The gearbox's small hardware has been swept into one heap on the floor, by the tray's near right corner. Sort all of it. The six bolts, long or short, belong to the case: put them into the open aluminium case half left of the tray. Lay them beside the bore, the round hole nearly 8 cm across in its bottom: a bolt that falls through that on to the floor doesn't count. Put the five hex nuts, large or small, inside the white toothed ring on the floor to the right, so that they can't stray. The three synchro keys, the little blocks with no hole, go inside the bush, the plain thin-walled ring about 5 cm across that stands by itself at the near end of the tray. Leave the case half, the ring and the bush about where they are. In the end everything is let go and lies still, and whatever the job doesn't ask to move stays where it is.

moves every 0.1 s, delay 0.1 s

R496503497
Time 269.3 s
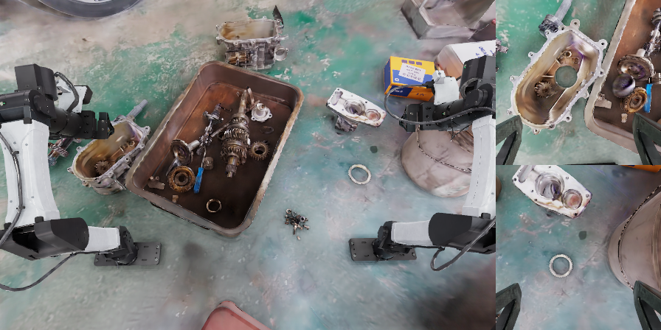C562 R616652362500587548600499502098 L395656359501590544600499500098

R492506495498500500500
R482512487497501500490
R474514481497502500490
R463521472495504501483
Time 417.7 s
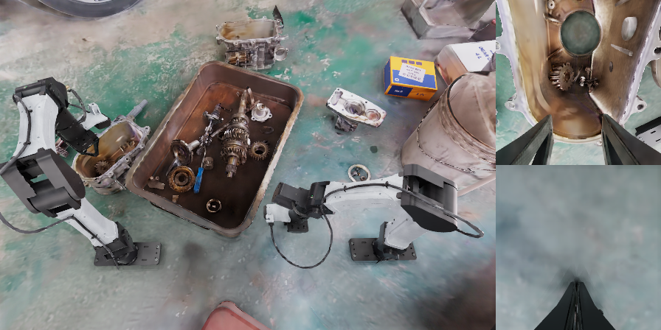C562 R531729314477597499498500600004 L376688362500600500582500442044

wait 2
R498491501501501503498
R496482502502501506498
R494466503504501511498
R491451503505501515498
R482437506505501513498
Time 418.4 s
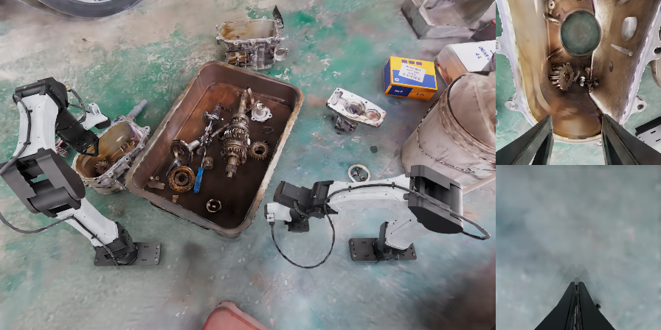C562 R530724314472596501498498600004 L376688362500600500582500442044

R475431508504502508498
R453427516503504506498
R438427520503506505498
R428442523501511503498
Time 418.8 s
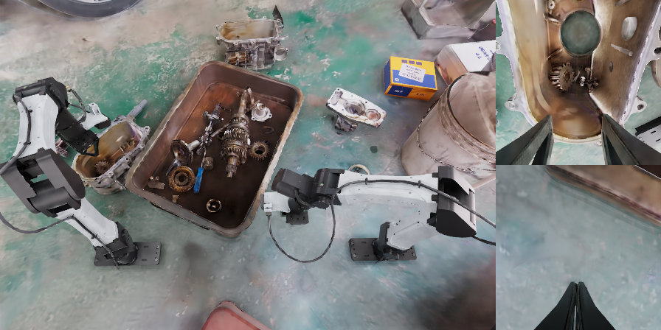C562 R523705316470595502498498600004 L376688362500600500582500442044

R425454524501514502498
R422465525500518503498
R422472526500519503498
R429489523500518503498
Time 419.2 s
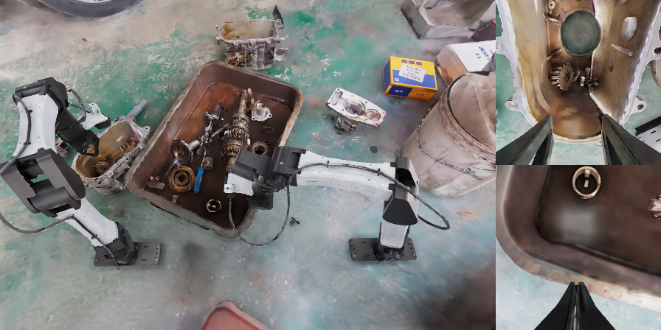C562 R499694323474596503509499600004 L376688362500600500582500442044

R436504521500516504498
R451525516501513504498
R460540513501510504498
R470544509501507503498
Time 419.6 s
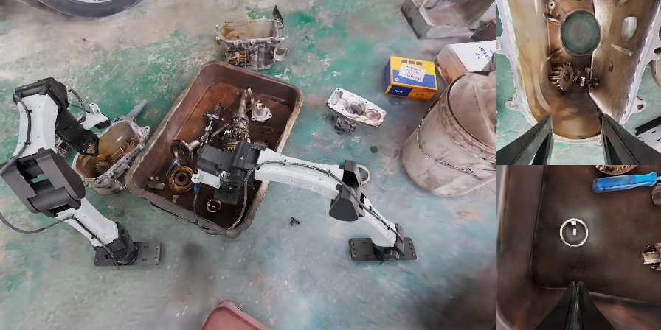C562 R479701329474596505522501598004 L376688362500600500582500442044

R476544507502504502498
R482536505502503502498
R488534503
R493526501
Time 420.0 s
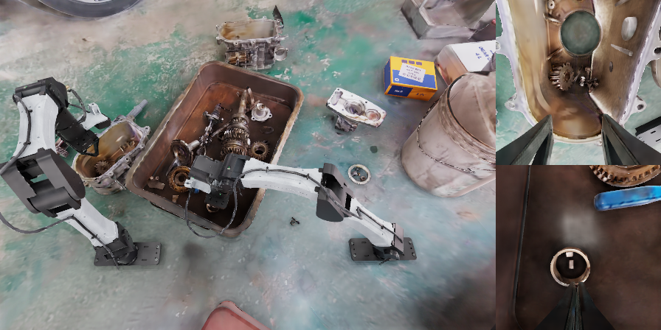C562 R471716332471595506524501597004 L376688362500600500582500442044

R496519501
R497509500
R497503500
R498501500
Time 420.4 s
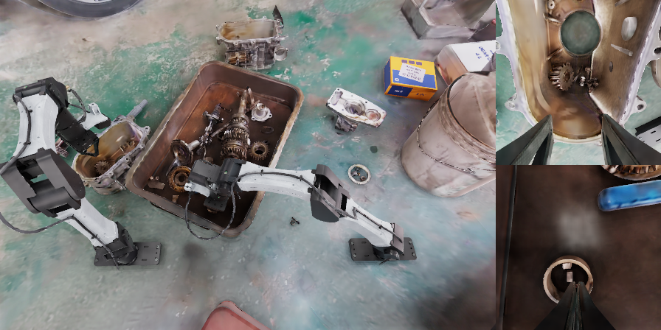C562 R470721332472596506525501597004 L376688362500600500582500442044

R498501500
R498501500
R498501500
hold
hold
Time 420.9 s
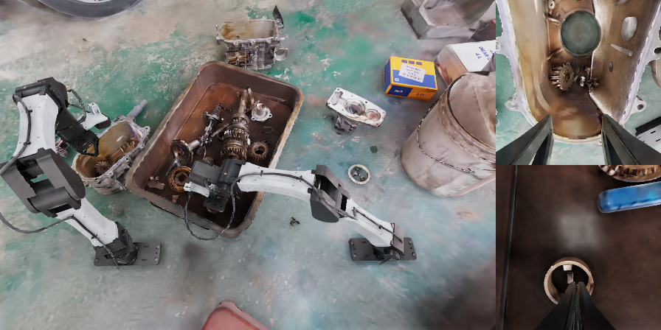C562 R470721332472596507525500597004 L376688362500600500582500442044

hold
hold
hold
hold
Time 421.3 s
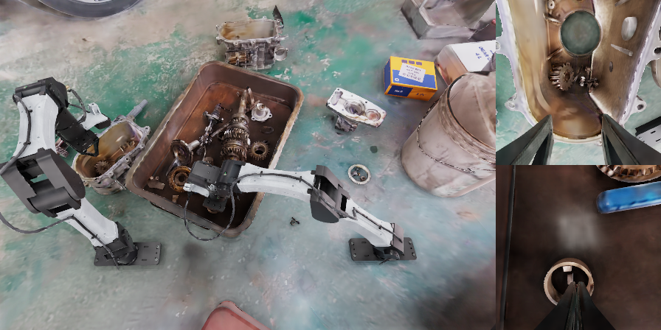C562 R470722332472596508527500596004 L376688362500600500582500442044

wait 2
R499504500
R499508500499500499498
R500508500
R499505500
R498498501500500500514
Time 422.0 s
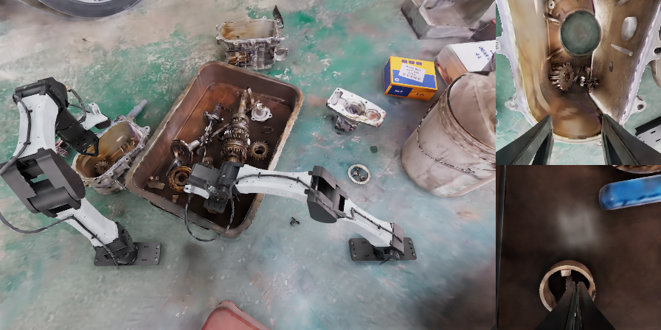C562 R470725332473596508527500596004 L376688362500600500582500442044

R497493501500500501508
R497491501
R496490501
R495490502
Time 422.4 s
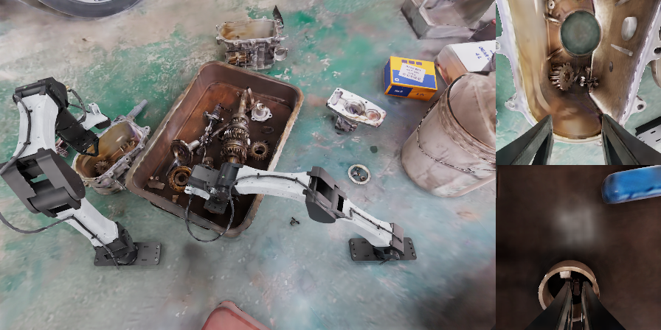C562 R471727332475597507527500596012 L376688362500600500582500442044

R495491502
R496493501
R497485501501500504500
R496473501502500506500
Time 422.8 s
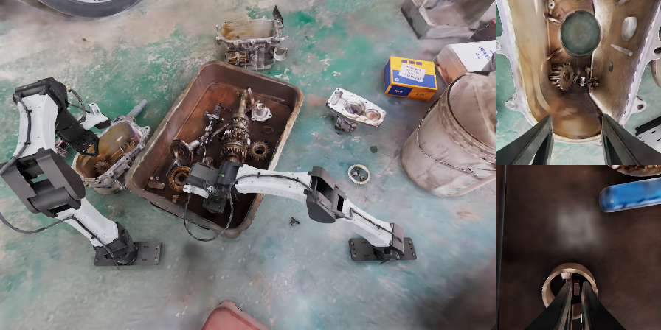C562 R470725332473596508527500596012 L376688362500600500582500442044

R497457501502500508500
R498442501503500510500
R507428498502500508500
R517422495501500504500
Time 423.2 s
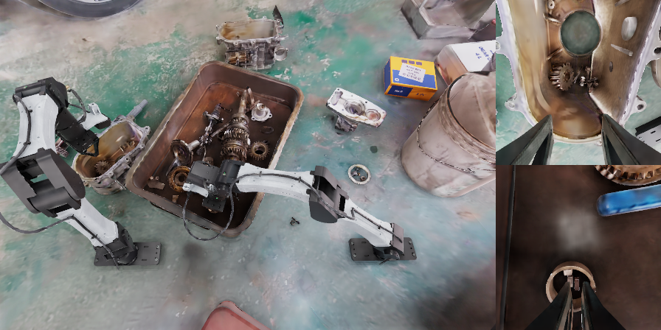C562 R470720332472596508527500596012 L376688362500600500582500442044

R522419494501499503523
R524418493501498503523
R531427492503493503511
R535436491505488503500
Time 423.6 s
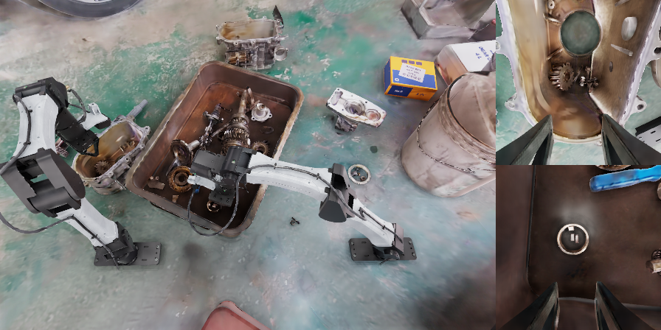C562 R479701329477597506526500597034 L376688362500600500582500442044

R548459487506479500500
R558482485507473497500
R566506483508465494500
R572519482509459492500
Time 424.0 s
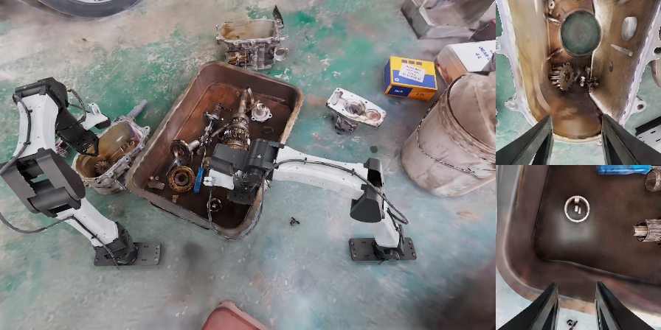C562 R493691325477597507509495600034 L376688362500600500582500442044

R573528481509455492500
R571532483508454492500
R565533485507455493500
R561534487507457494500
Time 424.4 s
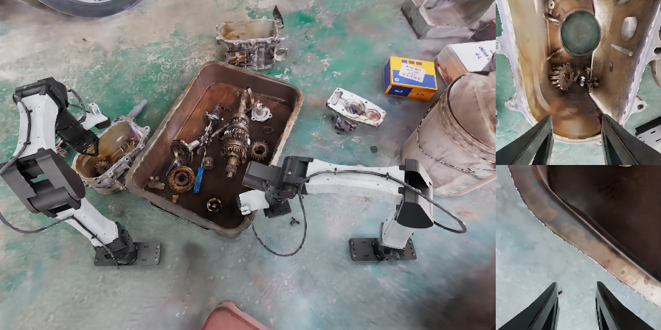C562 R516702318484599505467490594034 L376688362500600500582500442044

R553531490505463495500
R547529492504467495500
R532527496502475495500
R523527498501482494500
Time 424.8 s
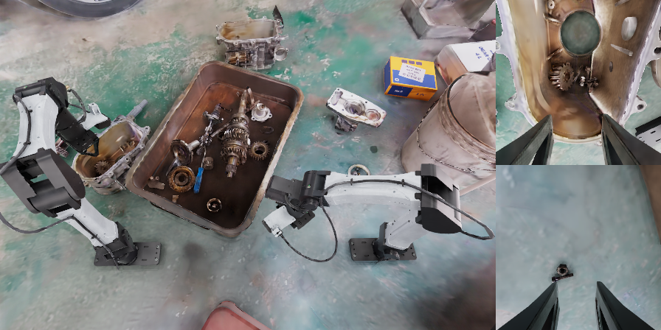C562 R531713314489599503436491576034 L376688362500600500582500442044

R514521500500489495500
R512519501499494495500
R511514501499496496500
R511510501499498497500
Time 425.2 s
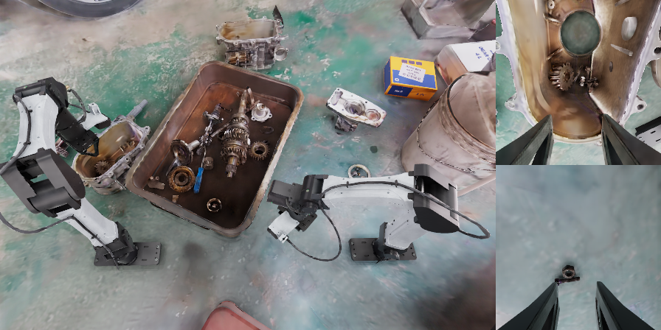C562 R533718314492600502428493569034 L376688362500600500582500442044

R510507501
R510507501
R510507501
R510507501
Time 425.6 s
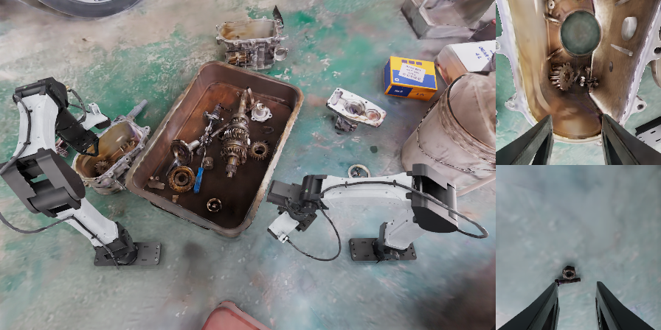C562 R534719314493600502427493568034 L376688362500600500582500442044

R508505501
R504502500
hold
hold
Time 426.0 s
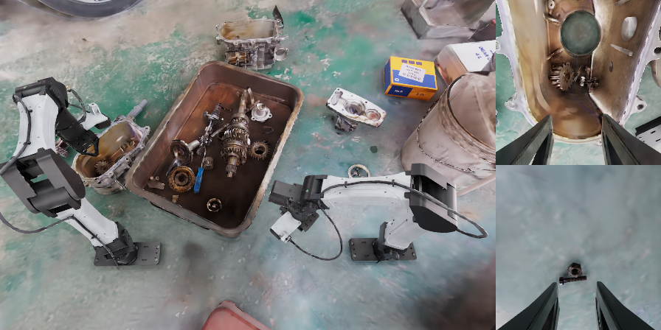C562 R536720314495600502427495568034 L376688362500600500582500442044

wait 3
R501506501500500499495
R502514500499500496495
R503520500499500494500
R503525500498500493500
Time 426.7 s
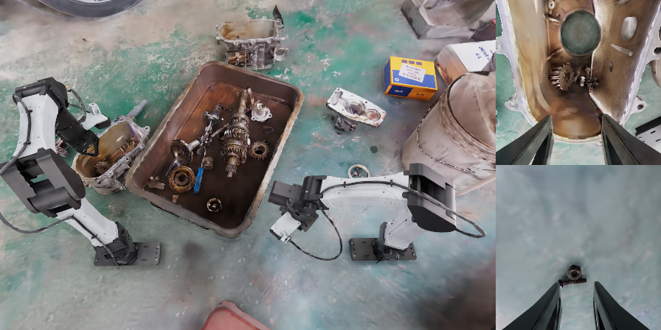C562 R536722314496600501426496568030 L376688362500600500582500442044

R502521500498500494500
R502517499498500495500
R501510499499500497500
R501506500
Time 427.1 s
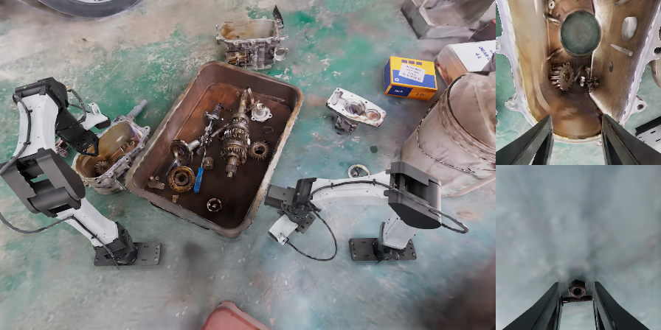C562 R536728314501600500426501568030 L376688362500600500582500442044

R501504500
R501504499
R501504499
R502504499
R501503499
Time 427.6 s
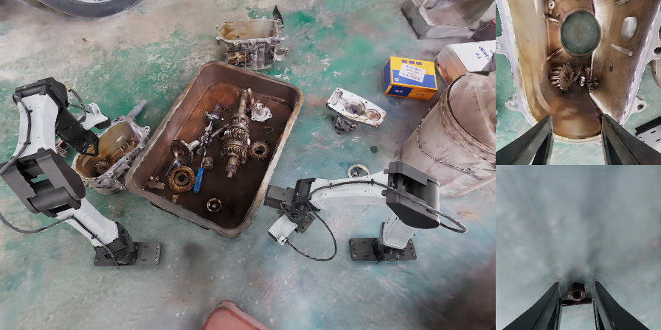C562 R536729314501600500426501568030 L376688362500600500582500442044

hold
hold
hold
hold
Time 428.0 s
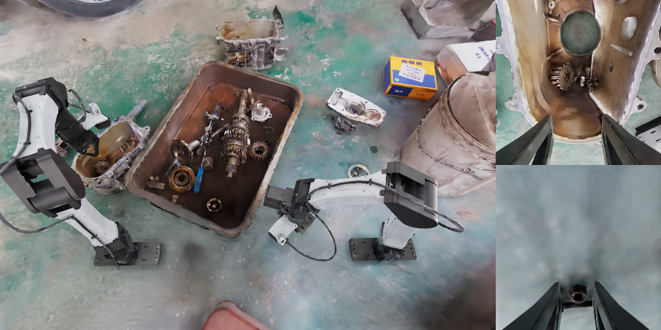C562 R537729314502600500426502568030 L376688362500600500582500442044

R500500500500500500471
R500500500500500500471
R500500500500500500487
R500499500500500500487
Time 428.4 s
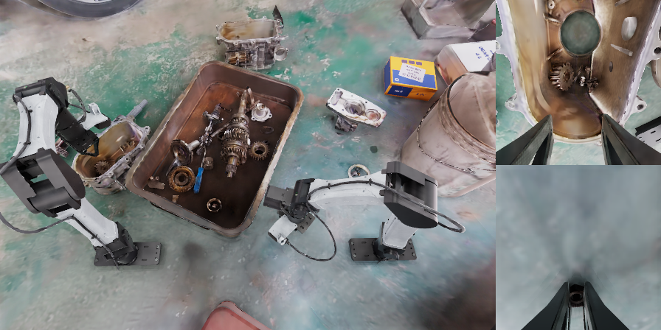C562 R537729314502600500426502568014 L376688362500600500582500442044

R500500500500500500487
hold
R498490501501500503490
R495481501502500506490
R493468502504500511490
R491457503505500515490
R498460505504501513490
R506470507503502508490
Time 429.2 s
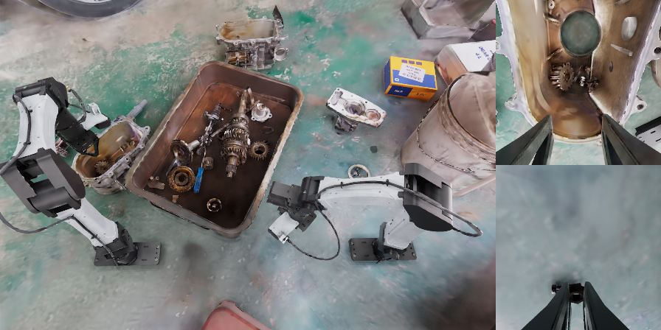C562 R534721315492600503427492568014 L376688362500600500582500442044

R523485515501506503490
R535494521500508500490
R551495530500511499490
R558493535501512499490
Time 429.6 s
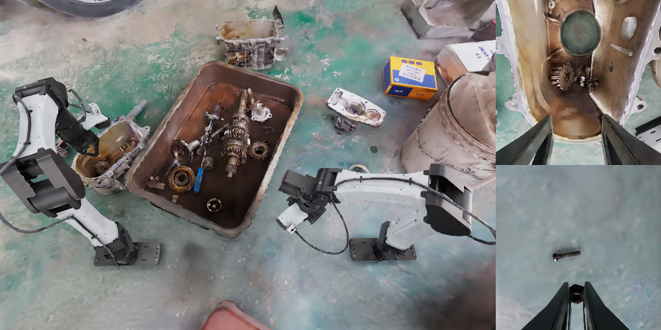C562 R543718321491599505433490574014 L376688362500600500582500442044

R564492540501513500490
R565492541502512500490
R567494540502511499490
R567494539502510499490
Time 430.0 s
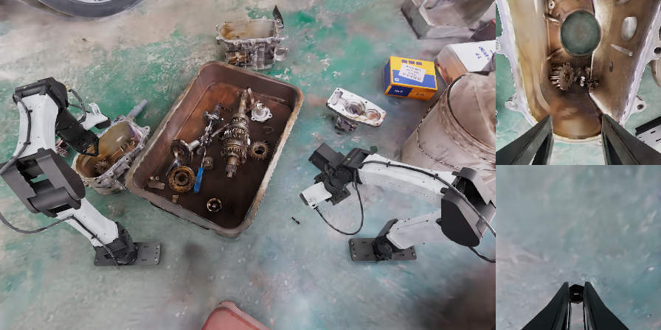C562 R565716336495600507451491587014 L376688362500600500582500442044

R566494539502510499490
R565494539502509499490
R558493537503507499490
R550492538503506499490
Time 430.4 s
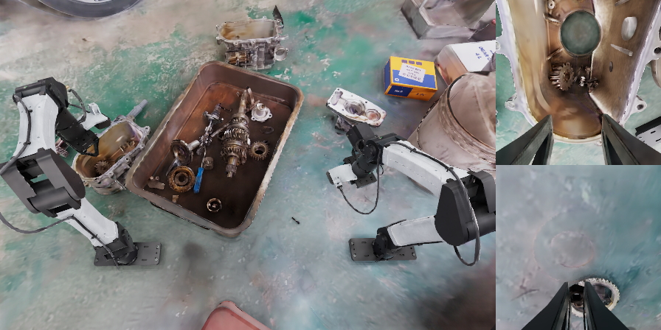C562 R589717349499600507470493595014 L376688362500600500582500442044

R539492534503504499490
R533495531503503499490
R521504524501501500490
R512512519498499500490
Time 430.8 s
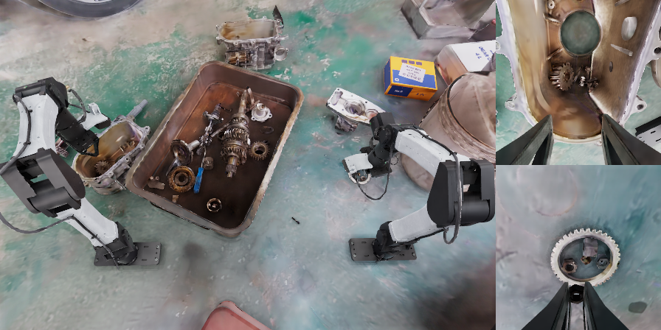C562 R602718357501600505478495598014 L376688362500600500582500442044

R505512514
R502507512499499500490
R502499512
R501495512503500500490
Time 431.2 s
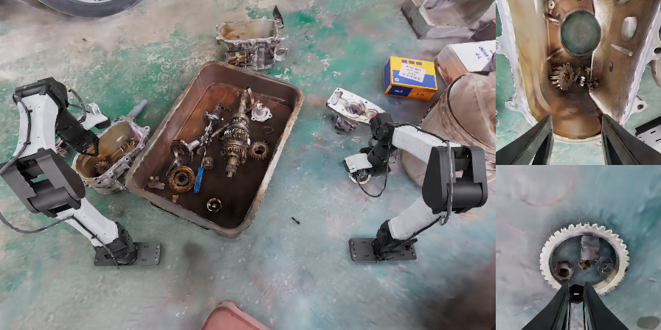C562 R604724359501600499478501597014 L376688362500600500582500442044

R501492512504499500490
R501492512504500500490
R501492512504500500490
R501492512504500500490
R501494508503500500490
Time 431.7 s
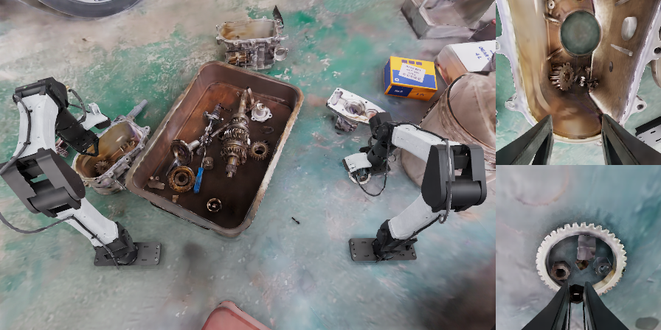C562 R604724360501600500478501597014 L376688362500600500582500442044

R501497504
R501498502
R501498502
R500498502
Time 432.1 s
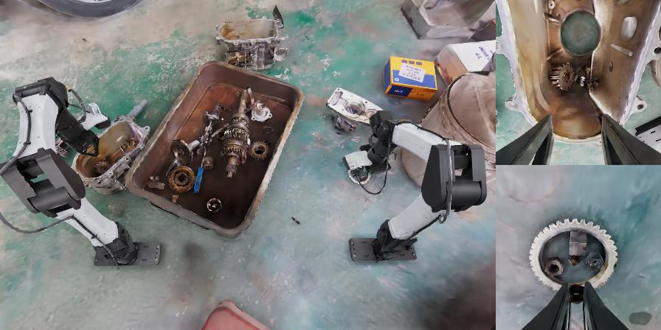C562 R604723361501600501478499597014 L376688362500600500582500442044

hold
hold
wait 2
R500505500499500500490 L505500498500502500500
R500511500498500500490 L510500496500503500500
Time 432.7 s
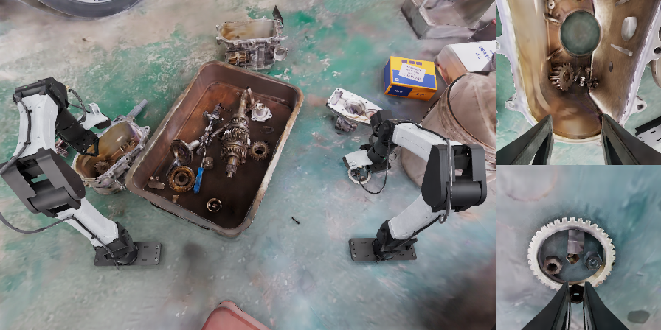C562 R605723362501600501478499597014 L376688362500600500582500442044

R500513499497500500490 L524500491500507499500
R500514496495500500490 L538499486501510498500
R500510496496500500514 L555495482503515498500
R500507496497500500508 L566494479504518497500
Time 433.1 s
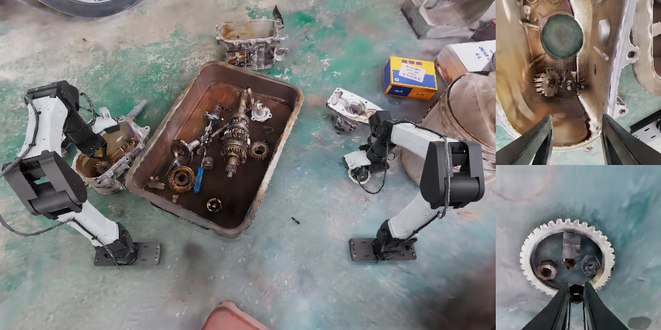C562 R604725362501600500478500597015 L385690359501600496576497435044

R500496500502500500505 L574495478505519496500
R500488502505500500500 L576497477504519496500
R500473504510500500500 L578498476504518495494
R500460505514500500500 L578499476504517495494
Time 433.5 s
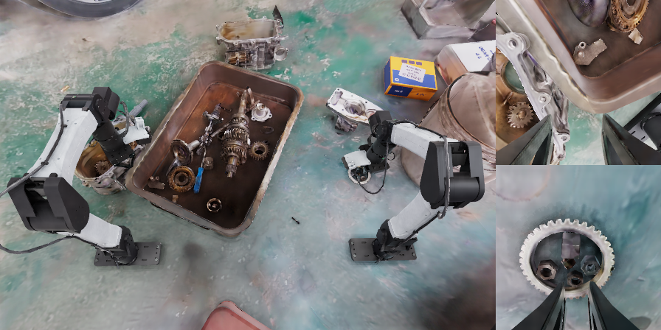C562 R604724363501600503478498597022 L410689352502600498555497417043

R500455500507500500500 L577499475503516495500
R500454495498500500500 L577499474503516495500
R500463497493500500500 L577499474503515495500
R500470499492500500500 L577499474503515495500
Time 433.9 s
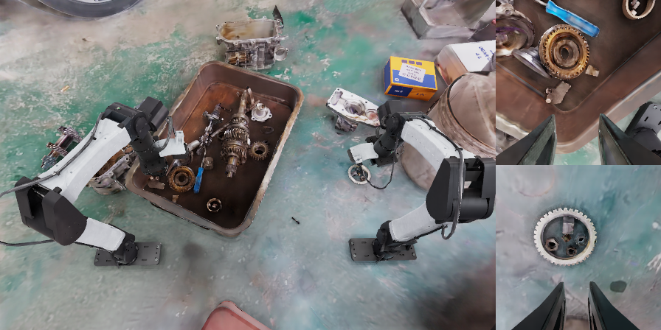C562 R604708363501600507478493597022 L437689345505600501531499405039

R500483498492500500500 L578500476502515495495
R500492498493500500500 L580498480503516495495
R500498497495500500500 L580497480503516495500
R500501498 L581497480504517494500
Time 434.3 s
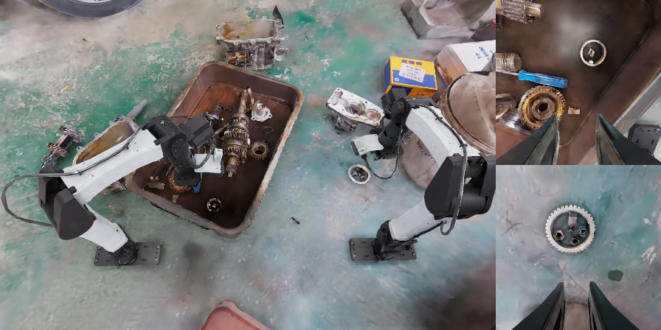C562 R604701363501600501478499597022 L463690336508600501507501400034

R500503498 L581498480504517494500
R500504497 L581499479504518495500
R500504497 L580506480505519496495
R500503497 L579512480506520496495
